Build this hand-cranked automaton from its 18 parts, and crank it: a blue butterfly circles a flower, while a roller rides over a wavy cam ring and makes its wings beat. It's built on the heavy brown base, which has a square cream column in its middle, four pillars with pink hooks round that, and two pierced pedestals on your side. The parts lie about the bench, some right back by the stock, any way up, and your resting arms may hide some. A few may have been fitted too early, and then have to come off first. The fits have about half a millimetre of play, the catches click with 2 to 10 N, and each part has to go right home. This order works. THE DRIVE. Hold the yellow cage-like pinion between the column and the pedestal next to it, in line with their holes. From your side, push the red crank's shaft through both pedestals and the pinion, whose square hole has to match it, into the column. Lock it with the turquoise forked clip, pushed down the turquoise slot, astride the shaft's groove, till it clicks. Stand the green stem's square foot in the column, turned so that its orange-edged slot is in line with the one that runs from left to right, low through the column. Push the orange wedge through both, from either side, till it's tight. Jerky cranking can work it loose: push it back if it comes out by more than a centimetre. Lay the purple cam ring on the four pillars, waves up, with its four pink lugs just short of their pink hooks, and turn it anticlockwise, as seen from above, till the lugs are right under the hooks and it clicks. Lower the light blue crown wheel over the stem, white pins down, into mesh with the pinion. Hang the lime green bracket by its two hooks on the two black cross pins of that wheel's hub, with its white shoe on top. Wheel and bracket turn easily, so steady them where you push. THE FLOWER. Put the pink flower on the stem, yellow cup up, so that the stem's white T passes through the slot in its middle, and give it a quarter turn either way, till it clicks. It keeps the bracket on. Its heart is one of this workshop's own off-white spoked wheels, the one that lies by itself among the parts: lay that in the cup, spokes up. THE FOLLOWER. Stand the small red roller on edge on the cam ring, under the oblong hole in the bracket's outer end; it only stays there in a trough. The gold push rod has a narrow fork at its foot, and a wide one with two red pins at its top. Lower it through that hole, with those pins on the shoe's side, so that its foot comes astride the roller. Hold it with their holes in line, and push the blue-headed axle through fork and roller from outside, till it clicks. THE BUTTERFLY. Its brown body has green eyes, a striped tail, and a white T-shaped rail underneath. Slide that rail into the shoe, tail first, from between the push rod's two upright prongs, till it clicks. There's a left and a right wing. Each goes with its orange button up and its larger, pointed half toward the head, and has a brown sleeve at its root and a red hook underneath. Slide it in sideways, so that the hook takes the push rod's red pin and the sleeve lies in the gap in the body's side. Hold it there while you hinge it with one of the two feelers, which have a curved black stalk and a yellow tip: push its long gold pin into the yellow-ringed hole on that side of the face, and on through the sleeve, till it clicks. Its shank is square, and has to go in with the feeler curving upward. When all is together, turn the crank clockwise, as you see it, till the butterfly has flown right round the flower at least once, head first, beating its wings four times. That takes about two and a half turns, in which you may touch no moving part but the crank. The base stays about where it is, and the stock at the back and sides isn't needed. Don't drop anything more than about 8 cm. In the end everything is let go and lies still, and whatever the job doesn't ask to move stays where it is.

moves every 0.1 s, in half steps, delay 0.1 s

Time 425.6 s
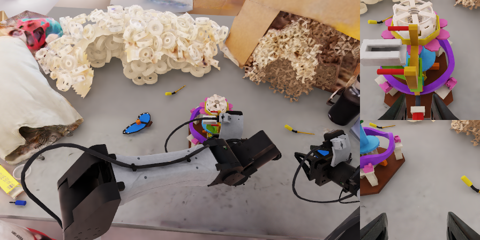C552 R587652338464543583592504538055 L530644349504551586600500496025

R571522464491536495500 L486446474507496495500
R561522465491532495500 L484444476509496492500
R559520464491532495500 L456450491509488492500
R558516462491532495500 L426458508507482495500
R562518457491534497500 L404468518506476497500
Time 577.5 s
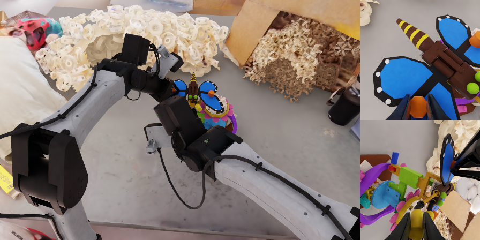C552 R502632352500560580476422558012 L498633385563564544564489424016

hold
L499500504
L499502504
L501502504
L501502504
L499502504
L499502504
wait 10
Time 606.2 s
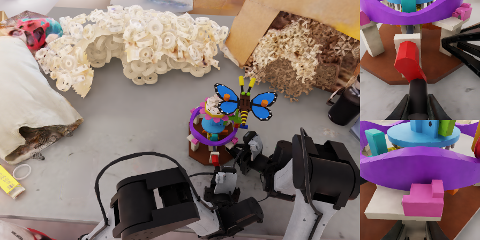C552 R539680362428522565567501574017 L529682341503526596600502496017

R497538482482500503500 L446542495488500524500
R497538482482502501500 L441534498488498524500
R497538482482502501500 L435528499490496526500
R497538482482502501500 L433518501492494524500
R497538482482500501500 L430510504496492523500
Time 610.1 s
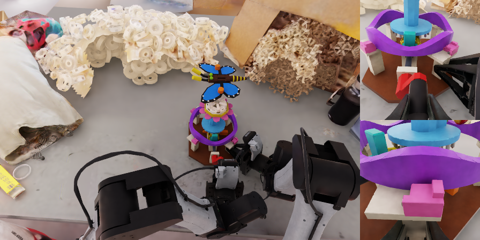C552 R539680362428522565567500574017 L531670341506522597600491496017

L504506501
L504504501
L504504501
L504504501
R499506496498500500500 L508494501499502494500
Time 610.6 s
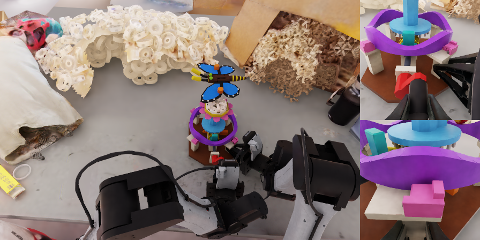C552 R539680362428523565567500574017 L532670341506522597600491496017

R499514494494500501500 L514484500500502490500
R499520492492500501500 L526482498500504486500
R498526488488502502500 L538478496499506482500
R500532486486502502500 L552484493499510480500
R499540482482502503500 L561490490497514480500
R499538484484502503500 L557502488495516485500
R499536484484502503500 L553512489492516487500
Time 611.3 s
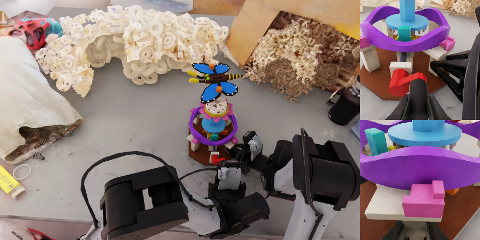C552 R539680362428523565567500574017 L534672341506523597600492496017

R499536484484502503500 L545522490490516491500
R497536484484502503500 L539534489488516498500
R499536484484502503500 L528544487486516502500
R499536484484502503500 L518552487483516507500
R499536484484502503500 L506558487484516511500
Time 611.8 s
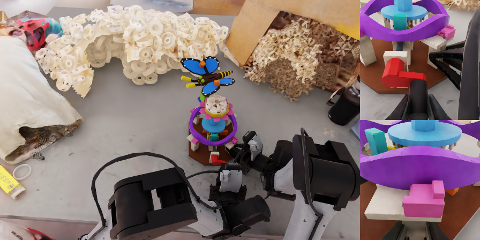C552 R539680362428523565567500574017 L534677341506524597600495496017

R497536484484502503500 L496562487482514515500
R499536484484502503500 L484564487481512519500
R499536484484502503500 L472564489482510523500
R499536484484502503500 L462558490482508523500
R499536484484502503500 L452556490484506525500
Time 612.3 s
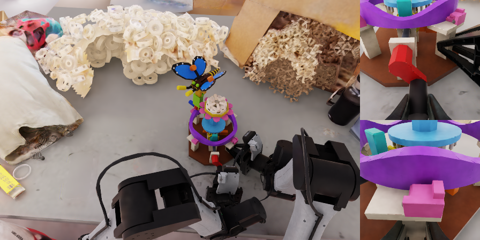C552 R539680362428523565567500574017 L531681341503525597600501496017

R499536484484502503500 L446548493486504525500
R499536484484502503500 L439542496486502527500
R497536484484502503500 L435532497488498526500
R499536484484502503500 L429524500490496526500
R499536484484502503500 L427512502494492523500
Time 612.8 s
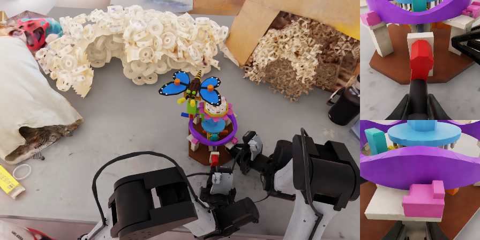C552 R539680362428523565567500574017 L526682341502526597600504497017

R499536484484502503500 L424504505498490523500
R499536484484502503500 L428492506501488520500
R499536484484502503500 L430480508505486517500
R499536484484502503500 L435468509508484513500
R499536484484502503500 L441456510512482508500
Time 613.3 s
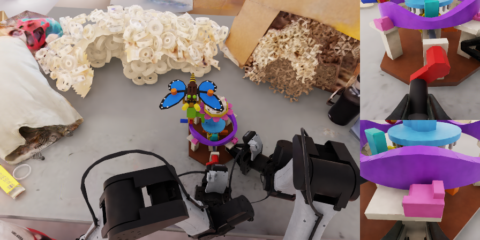C552 R539680362428523565567500574017 L523679341502527596600503497017

R499536484484502503500 L449446513514482502500
R499536484484502503500 L458436513517480495500
R499536484484502503500 L468426514518482489500
R499536484484502503500 L478418514519482483500
R497536484484502503500 L492410513522482476500
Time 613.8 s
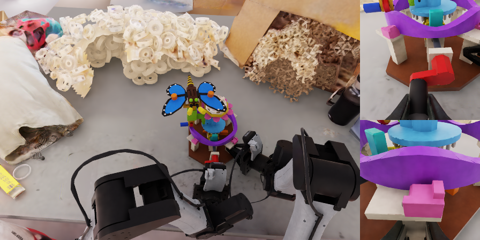C552 R539680362428523565567500574017 L521676341502527596600503497017

R499536484484502503500 L504404512523484470500
R499536484484502503500 L518400511522486464500
R499536484484502503500 L534392510521488458500
R497536484484502503500 L548390508521492454500
R499536484484502503500 L564388508522496448500
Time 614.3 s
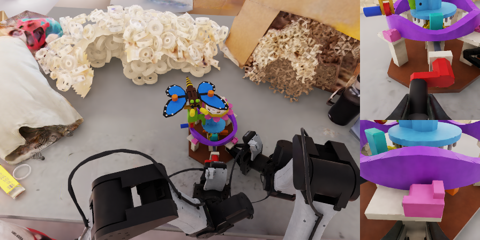C552 R539680362428523565567500574017 L521675341501527596600505498017

R499536484484502503500 L578392505519498442500
R499536484484502503500 L592394505516502439500
R499536484484502503500 L604404503514506439500
R497536484484502503500 L615414499511510435500
R497536482485502505500 L623426498507514434500
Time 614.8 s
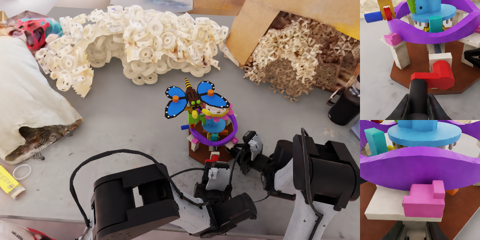C552 R539680362428523565567500574017 L522674341498524597600510500017

R497536482485502505500 L631440494503518435500
R495530485487502504500 L625454495498520440500
R495526485488500504500 L619462494494522442500
R493524485488500504500 L615466495492524442500
R494520487490498504500 L607468496491522445500
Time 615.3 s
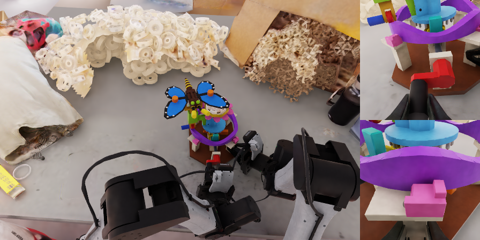C552 R540680363429523566568499574016 L523676341495520598599513503017

R494516487492498503500 L603468497491522447500
R492512489494498503500 L597466498491520449500
R492508491 L589460499496516450500
R493504493498498502500 L573450500503510455500
R493500495 L559448502506506463500
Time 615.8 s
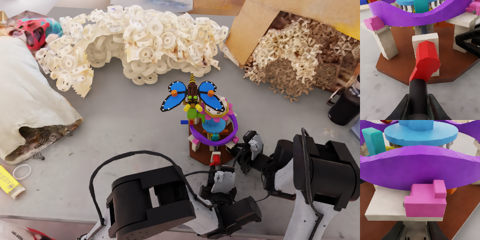C552 R540680363429523566568499574016 L527681341501528596600509497017

R493498495500498502500 L551446502507504466500
R493500495 L549446502507504468500
R493500495 L549444502509504468500
R493500495 L547444502509502468500
R493500495 L547444502509502468500
R493500495 L547444502507502470500
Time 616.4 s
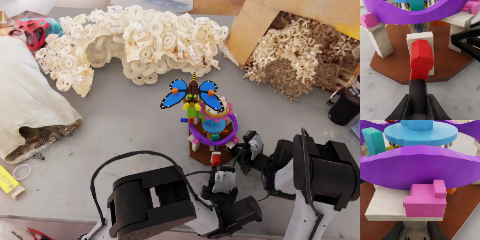C552 R540680363429523566568499574016 L528682341501528596600507496017

R493498495 L547444502509502470500
R493500495 L545444503509502470500
R493500495 L545444503509502470500
R495500495 L545444501509502470500
R495498495 L543444501509502470500
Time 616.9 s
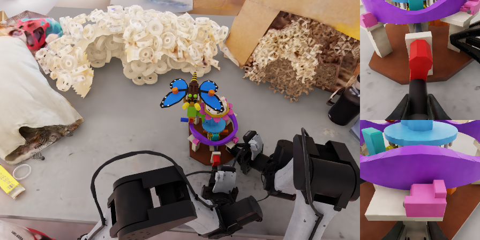C552 R540680363429523566568499573016 L528682341502529596600507496017

R495500495 L541444501510502472500
R495500495 L539444502510502472500
R495500495 L537446502510502474500
R495498495 L535446502510500474500
R495500495 L529446503512498476500
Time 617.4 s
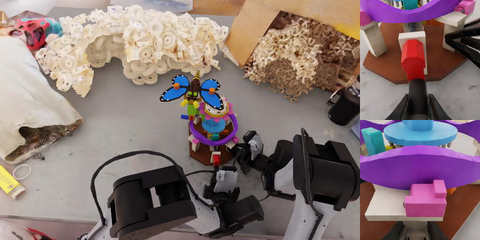C552 R540680363429523567568500573016 L530682341504531595600504494017

R495500495 L523448502512498478500
R495500495 L509454503513494484500
R495500497 L483484505506494499500
R495500495 L490528504493504505500
R493500495 L492534503490506502500
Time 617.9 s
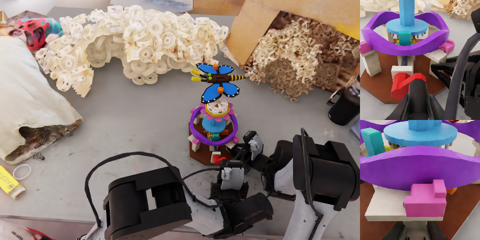C552 R540680363429523567569500573016 L534670341504520598600495497017

R493500495 L494534503490506502500
R495500495 L494534503490504500500
R495500495 L494534503490504500500
R495500495 L494528503490504500514
R495498497 L496522503489502498513
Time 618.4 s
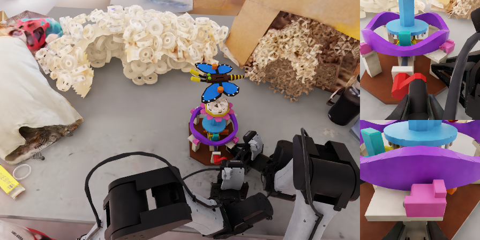C552 R540680363429523567569500573016 L534670341504520598600494497020

R495498497 L496516503489500498509
R495500497 L484540499486500513500
R495500497 L461586498481500532500
R495500497 L451616498479500542500
R495500497 L447624499478502548500
